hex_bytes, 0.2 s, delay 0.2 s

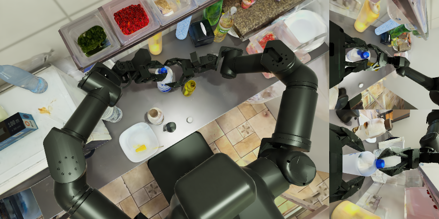R -14 843 309, -93 31 -17, -18 0 98, 85. L -1 765 312, 71 63 31, 40 0 -92, 32. Camera 1006, 0 99 16, 100 0 0

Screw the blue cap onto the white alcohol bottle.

80D8017FE8008008000007CA7FA7FF7F37E67EE62A
